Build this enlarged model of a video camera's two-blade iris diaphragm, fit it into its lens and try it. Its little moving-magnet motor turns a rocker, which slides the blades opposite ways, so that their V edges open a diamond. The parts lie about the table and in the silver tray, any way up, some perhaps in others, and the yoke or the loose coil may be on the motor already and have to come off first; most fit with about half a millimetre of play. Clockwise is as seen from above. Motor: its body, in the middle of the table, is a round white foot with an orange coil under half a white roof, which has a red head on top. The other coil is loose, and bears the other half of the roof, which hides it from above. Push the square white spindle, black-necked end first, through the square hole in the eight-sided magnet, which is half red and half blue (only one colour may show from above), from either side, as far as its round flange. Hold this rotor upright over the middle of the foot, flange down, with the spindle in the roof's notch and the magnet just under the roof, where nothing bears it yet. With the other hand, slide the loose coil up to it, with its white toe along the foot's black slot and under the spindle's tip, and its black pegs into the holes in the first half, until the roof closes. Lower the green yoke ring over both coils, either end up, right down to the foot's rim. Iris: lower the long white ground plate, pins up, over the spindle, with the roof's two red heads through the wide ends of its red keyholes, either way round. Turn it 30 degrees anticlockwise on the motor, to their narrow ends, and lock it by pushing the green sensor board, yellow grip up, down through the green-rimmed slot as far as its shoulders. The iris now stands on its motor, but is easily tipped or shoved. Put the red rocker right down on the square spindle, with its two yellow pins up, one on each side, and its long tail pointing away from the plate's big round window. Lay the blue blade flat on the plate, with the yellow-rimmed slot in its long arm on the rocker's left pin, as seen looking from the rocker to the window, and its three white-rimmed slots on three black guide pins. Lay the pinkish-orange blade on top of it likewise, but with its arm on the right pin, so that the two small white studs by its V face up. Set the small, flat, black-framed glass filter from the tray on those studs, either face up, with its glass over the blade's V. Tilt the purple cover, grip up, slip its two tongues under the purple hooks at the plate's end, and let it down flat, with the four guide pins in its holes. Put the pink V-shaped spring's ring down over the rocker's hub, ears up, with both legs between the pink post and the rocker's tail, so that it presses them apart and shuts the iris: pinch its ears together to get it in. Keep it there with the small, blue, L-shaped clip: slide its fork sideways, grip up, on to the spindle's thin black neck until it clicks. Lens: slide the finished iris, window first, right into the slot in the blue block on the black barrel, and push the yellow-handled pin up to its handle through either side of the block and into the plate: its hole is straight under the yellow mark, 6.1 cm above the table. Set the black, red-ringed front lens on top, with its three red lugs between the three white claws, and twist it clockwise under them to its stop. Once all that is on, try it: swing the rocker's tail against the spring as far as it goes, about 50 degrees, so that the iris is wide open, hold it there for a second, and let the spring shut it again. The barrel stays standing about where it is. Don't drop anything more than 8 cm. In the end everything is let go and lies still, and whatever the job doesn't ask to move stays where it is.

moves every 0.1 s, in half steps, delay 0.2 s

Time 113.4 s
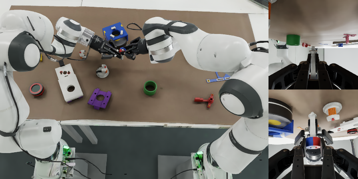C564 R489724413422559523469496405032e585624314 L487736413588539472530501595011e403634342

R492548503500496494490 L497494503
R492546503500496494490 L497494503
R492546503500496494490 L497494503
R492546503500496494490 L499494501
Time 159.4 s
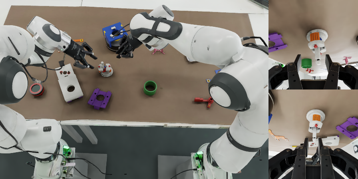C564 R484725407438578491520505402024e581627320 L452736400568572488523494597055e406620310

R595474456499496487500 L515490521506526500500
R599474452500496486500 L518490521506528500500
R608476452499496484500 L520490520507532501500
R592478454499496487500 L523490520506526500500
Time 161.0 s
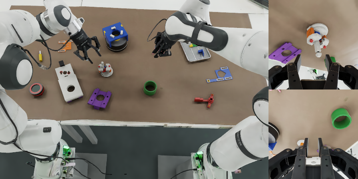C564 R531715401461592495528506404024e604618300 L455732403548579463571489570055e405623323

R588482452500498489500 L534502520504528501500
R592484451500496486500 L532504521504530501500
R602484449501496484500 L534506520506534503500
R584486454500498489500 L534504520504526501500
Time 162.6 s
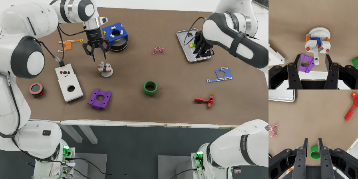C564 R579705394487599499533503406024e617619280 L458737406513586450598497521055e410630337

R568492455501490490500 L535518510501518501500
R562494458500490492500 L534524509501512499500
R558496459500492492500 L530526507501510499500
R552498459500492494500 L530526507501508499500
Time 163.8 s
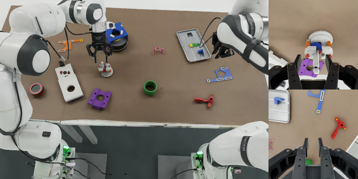C564 R599701391499600501536501407024e619620272 L460742406503586449600501507055e412634342

R518504465499492499500 L508504506
R513504465499492499500 L500502503
R511506466499492499500
R511506466499494499500
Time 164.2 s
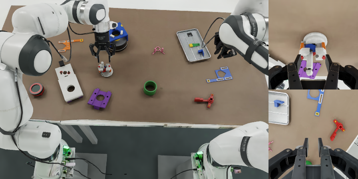C564 R601700391500600502536502407024e619621271 L463742407502587450600500505055e413634342

R510506468499494499500
R509504472
R506502480
R503500489
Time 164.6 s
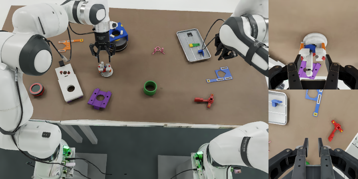C564 R602701388500600501538500407024e620621270 L463743407502587450600500505055e413635343

R501500496
hold
R500502506
R500502506
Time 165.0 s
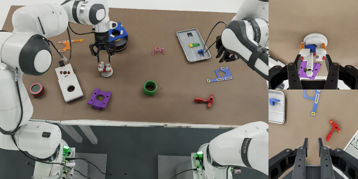C564 R603701386500600501539501408024e621622267 L463743407503587450600500505055e413635343

R500502506
R500502506
R500502506
R500502506
R500502506
R500502506
R500500506 L500498497500500500532
R500500506 L500498497500500500532
R500498506 L500500497500500500531
R500496506 L500500497500500500519
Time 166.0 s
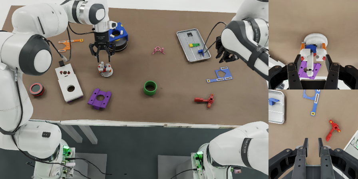C564 R603701386500600501539501408024e621622267 L463743407503587450600500506062e413635343

R500496506 L500500497499500499508
R500496506
hold
hold
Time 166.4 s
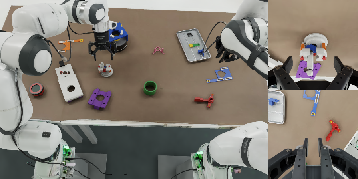C564 R603701386500600501539501408024e621622267 L463742407503587451600500506087e413635343

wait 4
L501512490
L503524483
L503526483
L506528486
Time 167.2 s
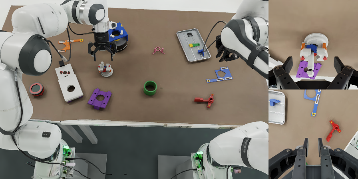C564 R603701387500600501539501408024e621622268 L463743407502587450600501506087e413635343

L507526490
L507522493
L507516496
L507516496
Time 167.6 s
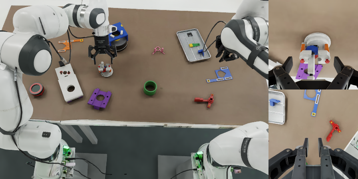C564 R603701387500600501539501408024e621622268 L462747404502586449600501506087e413635343

L507516496
L509518494
L507516496
L508510497
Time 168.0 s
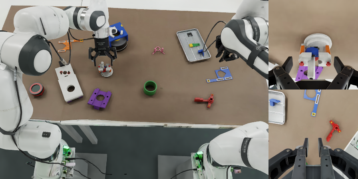C564 R603701387500600501539501408024e621622268 L462749403502586449600501506087e413635343

L507506501
L508502503
L510502504
L510502504
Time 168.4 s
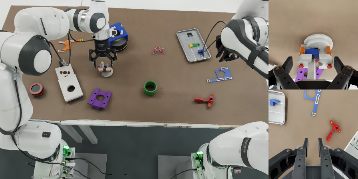C564 R603701387500600501539501408024e621622268 L462751402502586449600501506087e413635343

L508502503
L507500501
L504500499
hold
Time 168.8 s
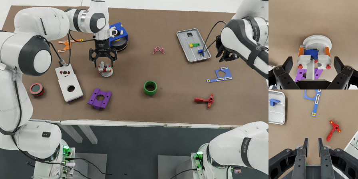C564 R603701387500600501539501408024e621622268 L463751402503587450600501506087e413634342

hold
L500500500500500500460
L499500501500500500460
L499500501500500500460
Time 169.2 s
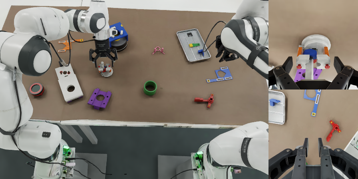C564 R603701387500600501539501408024e621622268 L463751402503587450600500506087e413634342

L499500501500500500460
L496502501500500500460
L496502501500500500460
L496502501500500500460
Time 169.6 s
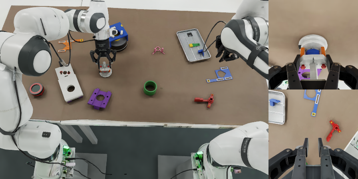C564 R603701387500600501539501408024e621622268 L464750402504587450600499506057e413634342

L497502500
L497502500
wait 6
L497498500500490500490
L496496499500480500490
L493494499500466500490
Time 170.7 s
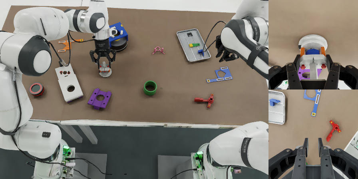C564 R603701387500600501539501408024e621622268 L463750402504587450600499506057e413634342

L490492496501456501490
L489492494501448501490
L489492494501444501490
L487492496501446501490
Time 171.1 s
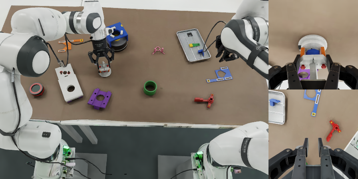C564 R603701387500600501539501408024e621622268 L463751402512586451598498521057e412632340

L489492494500448503490
L492492494500450503490
L493492496500450503490
L493492496500452503490
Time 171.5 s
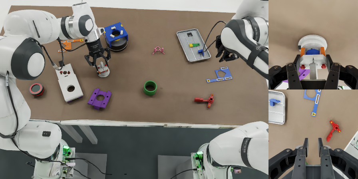C564 R603701387500600501539501408024e621622268 L461751402525587457589497545057e410629335

L492494497500454503490
L493496499500462503490
L496498499499470501490
L499498501499480501490
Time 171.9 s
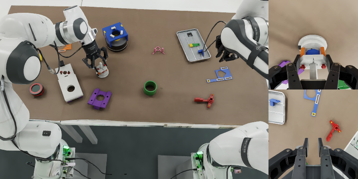C564 R603701387500600501539501408024e621622268 L459751401534587463577497563057e409626330

L500498503499488501490
L503498503499492501490
L503498503499494501490
L503498503499494501490
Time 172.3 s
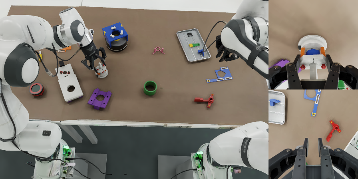C564 R603701387500600501539501408024e621622268 L458751401536587466572497569057e408625327

L503498503
L503498503
L504500501
L504500501
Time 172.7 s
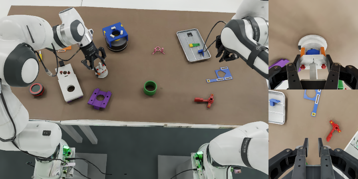C564 R603701387500600501539501408024e621622268 L458751401537587467570498571057e408625327

L504500501
L503500503
L504500501
hold
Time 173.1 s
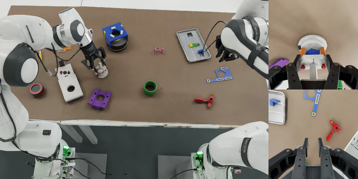C564 R603701387500600501539501408024e621622268 L458751401537587467570498572057e408625327

L503500500500502500516
L503500500500502500516
L503500500500502500516
L501500499500500500512
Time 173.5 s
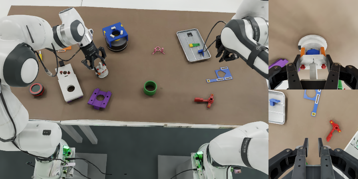C564 R603701387500600501539501408024e621622268 L459751401537587467570497572059e408625327

L500500500
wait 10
L496492501
L493486504
L486468511
L480448517
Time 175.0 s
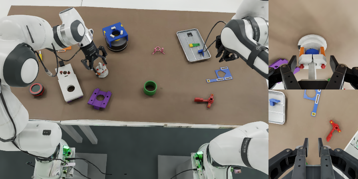C564 R603701387500600501539501408024e621622268 L459751401537587467570497572073e408625327

L476432521
L472424523
L479416518497504500500
L489412514496508501500
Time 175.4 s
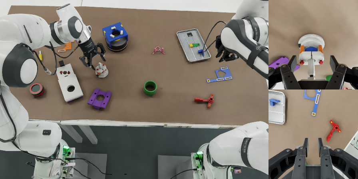C564 R603701387500600501539501408024e621622268 L457745404538587468569496572073e408624326

L530410501492512500500
L568412492490514499500
L589434485490516499500
L600454479490514499500
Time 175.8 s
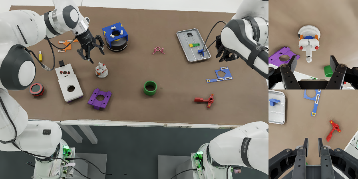C564 R603701387500600501539501408024e621622268 L458733406539585466570496571073e407623323

L600470479489514497500
L574484486490510499500
L574490489489510494500
L579494489489508494500
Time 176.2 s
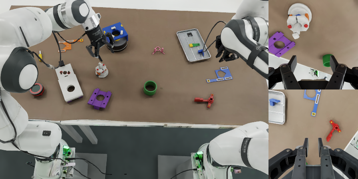C564 R603701387500600501539501408024e621622268 L472725402537584461575498567073e410624323

L593494486487510493500
L579494489489508494500
L583498488489508491500
L586504485489508491500
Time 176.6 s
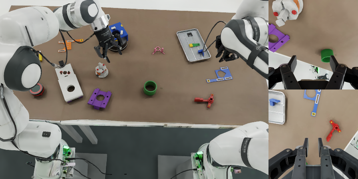C564 R603701387500600501539501408024e621622268 L482725399536582457577499564073e412625326

L596506480487508490500
L579506486489506491500
L581514485489506491500
L583522485489506491500
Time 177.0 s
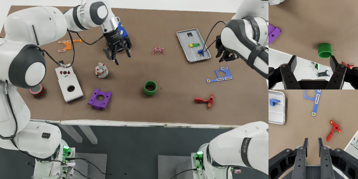C564 R603701387500600501539501408024e621622268 L493726396536580452580500560073e414627330

L592528482489508491500
L578524487490506493500
L578532485492506491500
L576540483490504490500
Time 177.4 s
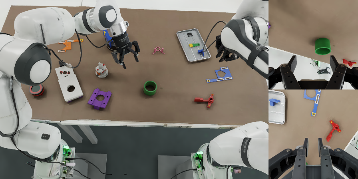C564 R603701387500600501539501408024e621622268 L503729392536577447582501557073e417630335

L578544479490504490500
L564536485492504491500
L555534485493504493500
L547530487494504491500
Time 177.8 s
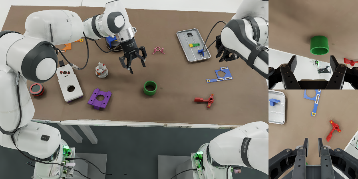C564 R603701387500600501539501408024e621622268 L511735388536574444584501555073e420634340

L542526489494504491500
L540524489494502491500
L535516493496502493500
L531514494497502492500
